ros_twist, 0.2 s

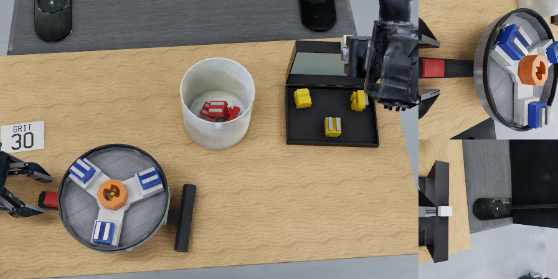R 549 -286 214, 64 -7 -77, -10 -99 0, 0. L 385 262 68, -14 -70 -70, -98 19 1, 52. Camera 121 -14 895, 39 -3 -92, -7 -100 0

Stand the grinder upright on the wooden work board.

right_twist: {linear: {x: 0.000, y: 0.000, z: 0.000}, angular: {x: 0.00, y: 0.00, z: 0.00}}
right_gripper: {position: 0.000}
left_twist: {linear: {x: -0.005, y: -0.027, z: -0.052}, angular: {x: 0.00, y: -0.01, z: -0.03}}
left_gripper: {position: 0.052}
